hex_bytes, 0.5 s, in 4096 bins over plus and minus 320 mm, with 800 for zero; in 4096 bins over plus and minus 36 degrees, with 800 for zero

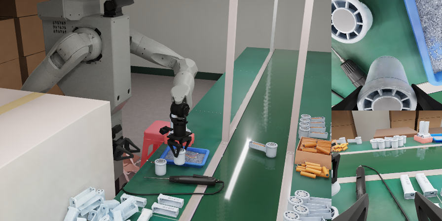R -132 716 1442, 91 9 -39, -40 5 -92, 55. L 63 773 1559, 1 100 -2, 64 0 77, 55. Camera 883, 0 34 94, 100 0 0

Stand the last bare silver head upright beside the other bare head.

80080080080080080063080580190680B7FE8028D9
